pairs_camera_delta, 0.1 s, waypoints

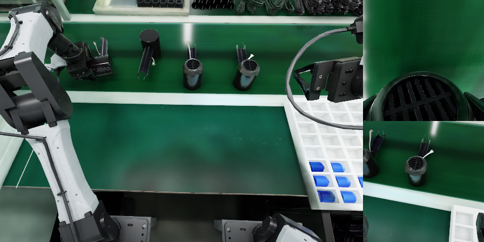R 287 -103 371, -13 -42 90, 98 -17 7, 98. L -335 -191 674, 14 21 97, -23 -94 24, 74. Camera 571, -1 -45 -89

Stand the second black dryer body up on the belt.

R: position x=+0 y=-1 z=+0 rotation rx=-0.2 ry=+0.1 rz=+0.1 grip=+1 | L: position x=+0 y=-14 z=-29 rotation rx=+0.1 ry=-0.2 rz=-0.1 grip=-40
